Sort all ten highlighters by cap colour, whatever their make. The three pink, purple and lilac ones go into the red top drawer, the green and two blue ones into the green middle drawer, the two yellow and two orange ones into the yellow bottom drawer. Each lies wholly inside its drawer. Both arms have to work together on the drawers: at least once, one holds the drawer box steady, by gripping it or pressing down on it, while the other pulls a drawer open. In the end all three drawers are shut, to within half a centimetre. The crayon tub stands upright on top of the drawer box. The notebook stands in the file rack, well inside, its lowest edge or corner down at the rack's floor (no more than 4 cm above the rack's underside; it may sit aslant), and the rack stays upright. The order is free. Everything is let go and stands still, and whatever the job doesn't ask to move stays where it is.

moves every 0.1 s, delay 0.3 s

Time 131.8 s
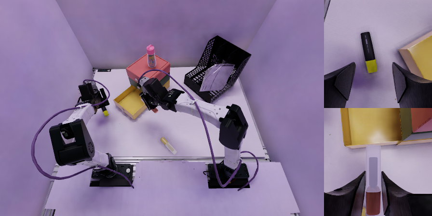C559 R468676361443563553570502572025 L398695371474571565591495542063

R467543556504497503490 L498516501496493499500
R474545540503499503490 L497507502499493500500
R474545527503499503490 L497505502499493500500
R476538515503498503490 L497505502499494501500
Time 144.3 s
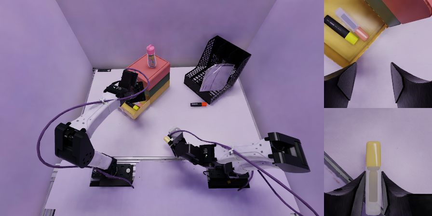C559 R507700309442553562574501568025 L467675364519574564597478497060

L591506508525555493500
L594522514523555494500
L594533514521555495500
L594534514520555494500
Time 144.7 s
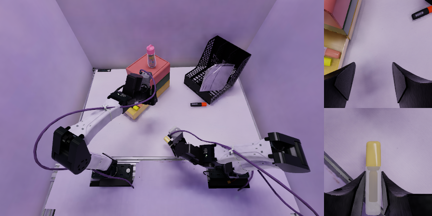C559 R507700309442553562574501568025 L490675365555559559581478446063

L594526514520555492500
L595517517522554489500
L594516517523553488500
L586520517519546489500
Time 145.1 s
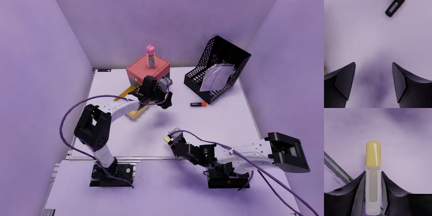C559 R507700309442553562574501568025 L513691372576555534550484415063

L578525514515539491500
L556529503508526494500
L537532493502516497500
L519524484499511498500
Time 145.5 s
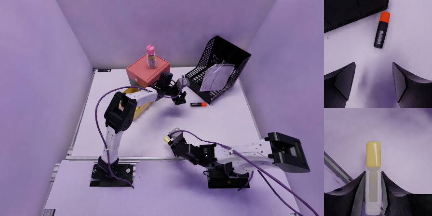C559 R507700309442553562574501568025 L535697384588546515519496402063

L514511485499509498500
L512501488501508497500
L511498489501508496500
L510501488501508497500
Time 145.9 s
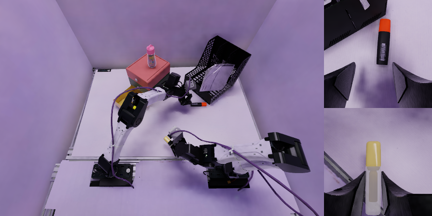C559 R507700309442553562574501568025 L542706385588546509512497401063

L510503487500508497500
L509502488501508497500
L508503490500506497500
L505501495501504498500
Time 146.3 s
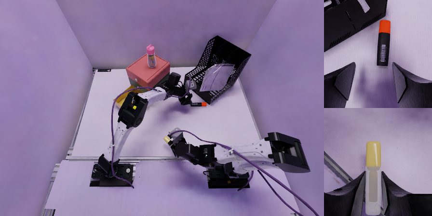C559 R507700309442553562574500568025 L543705384589545508510497401063

L502499499
L500499502
L499499503
L499499502
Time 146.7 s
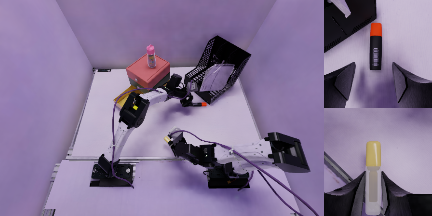C559 R507700309442553562574501568025 L545706381590544502504497400063

L498500502
L498500502
L498500502
hold
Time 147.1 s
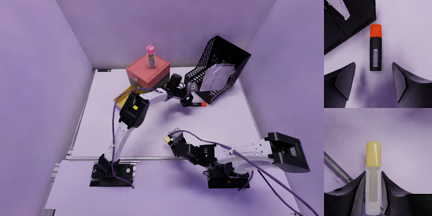C559 R507700309442553562574501568025 L545706381590543502504498400063

L506514500
L514528499
L516535499
L516537498
L512527498
L511515503
L505515501498497501500
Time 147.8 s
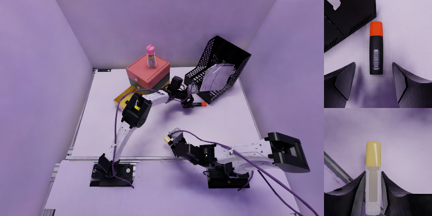C559 R507700309442553562574501568025 L548715381590543501502498400063

L502516500497497502500
L500516498496497503460
L499517497496497504460
L499517497496497504460
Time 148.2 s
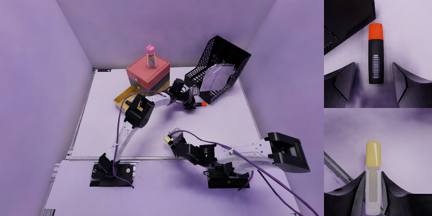C559 R507700309442553562574501568025 L551715382592540502502501400063

L498516498497497504474
L498516498497497504475
L497516497497498504475
L491497497497498504490
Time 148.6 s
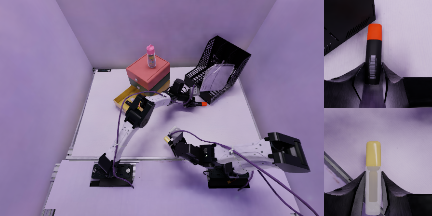C559 R507700309442553562574501568025 L551715382592540502502500400026

L485479497497499504490
L479461497497499504490
L474444497497499504490
L479445497
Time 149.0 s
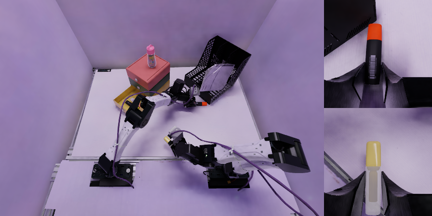C559 R507700309442553562574501568025 L551715382592540503503500400026

L485447501502501498490
L490453505505501495490
L493459506506501495490
L494460506506502494490
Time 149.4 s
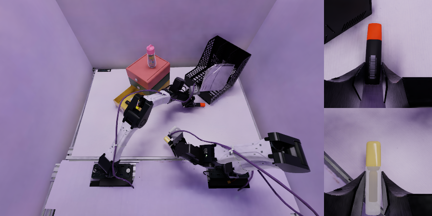C559 R507700309442553562574501568025 L547712379588548501505492400026

L495458507507502494490
L496457507507502493490
L499461505506502494490
L502470501504503495490
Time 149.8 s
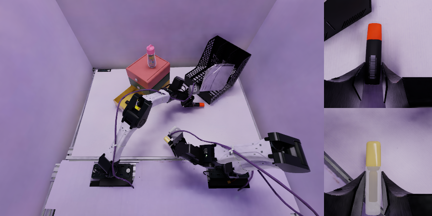C559 R507700309442553562574501568025 L546711380588548501506492400026

L504484498502503497490
L504498497
L503504498
L503504499
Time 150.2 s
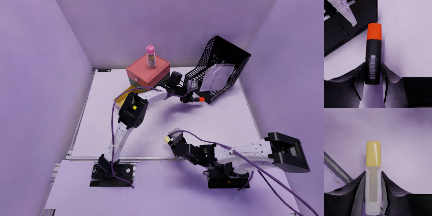C559 R507700309442553562574501568025 L545700382590544503504498400026

L502504500
L502504500
L502504500
L502505500
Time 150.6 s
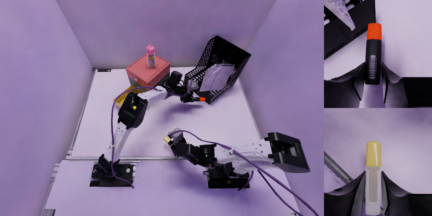C559 R507700309442553562574501568025 L545700381590543502503498400026

L501507500
L500507500
L499508500
L499508500
L499507500
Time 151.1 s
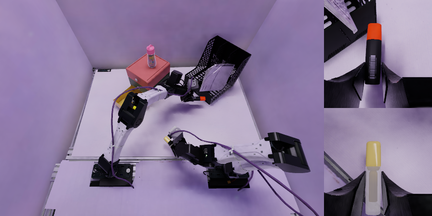C559 R507700309442553562574501568025 L545699382590543502503499400026

L499505500
hold
hold
hold
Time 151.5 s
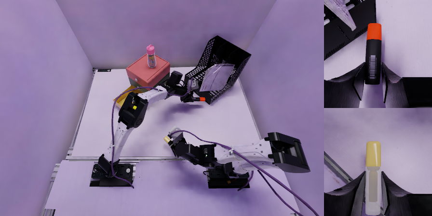C559 R507700309442553562574501568025 L545701382590543502503497400026

L503495491503497498490
L506489482505495496490
L500490470503491497490
L498477464502487497490
L472459475501474498490
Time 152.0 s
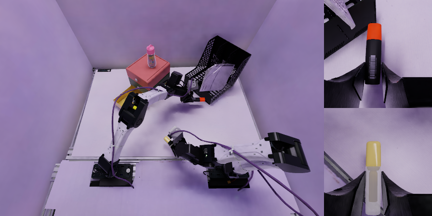C559 R507700309442553562574501568025 L544705380590544503505497400026

L445451489500462499490
L422450498498454501490
L413453504498450502490
L409458507498449502490
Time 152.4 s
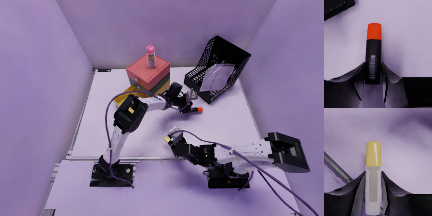C559 R507700309442553562574501568025 L534705363584552516524491403026

L407464504498449502490
L405471499496450503490
L403475494494450504490
L401479491493451504490
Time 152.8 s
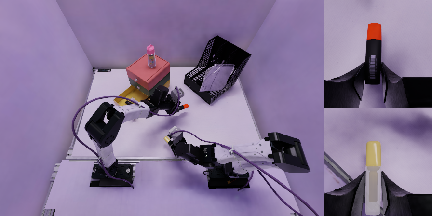C559 R507700309442553562574501568025 L512694361571555545558491419026

L399483488492451505490
L400489491492450506490
L402495494491450507490
L411503510493449506490
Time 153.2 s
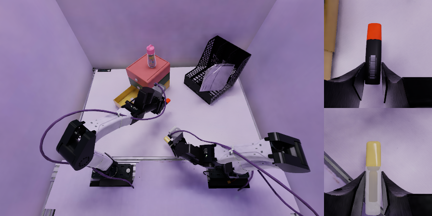C559 R507700309442553562574501568025 L487683359546557568586490450026

L418505524496448506490
L439503551503451503490
L456502572509454502490
L472516572510465501490
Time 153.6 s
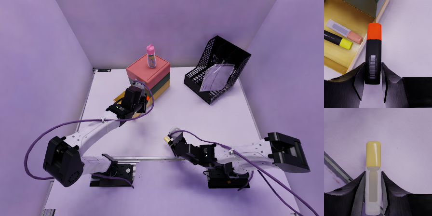C559 R507700309442553562574501568025 L463682360510565575599493492026

L481524565511474499490
L485529544510485499490
L488529531509491499490
L489524520508494500490
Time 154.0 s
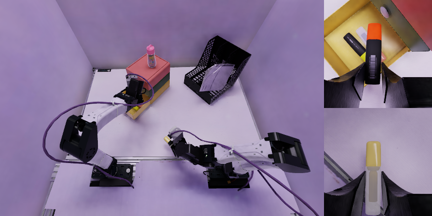C559 R507700309442553562574501568025 L454693379481566573597498526026

L487528509505494501490
L486522501501494502517
L485514499500494503517
L487497498502495502517
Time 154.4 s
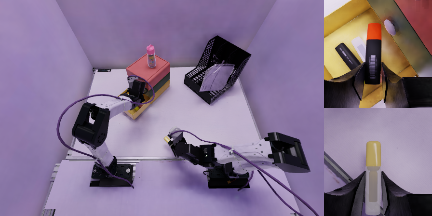C559 R507700309442553562574501568025 L454701384480564574596496529026

L489486497503495502500
L489486497503495502500
L489486497503495502500
L489486498503495502500
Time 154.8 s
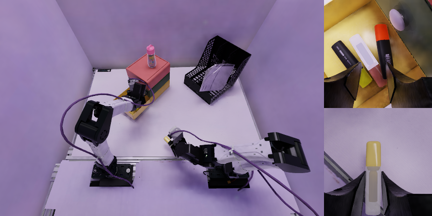C559 R507700309442553562574501568025 L453705384479565573596498529042

L490486499503495502500
L491488500503495501500
L493493500502496501500
L495498500
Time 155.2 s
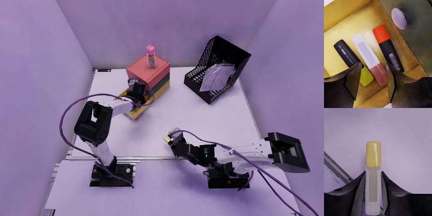C559 R507700309442553562574501568025 L452703383478565573595499530042

L497501500
L498502500
hold
hold
